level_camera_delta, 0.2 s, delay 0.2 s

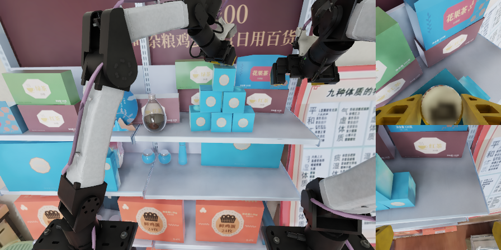R 304 151 536, 11 65 76, 99 -1 -13, 93. L 127 118 691, 56 60 57, 72 0 -69, 35. Camera 670, -1 47 88, 100 2 0

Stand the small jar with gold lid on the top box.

R500500500500500500501 L495497496500499500465
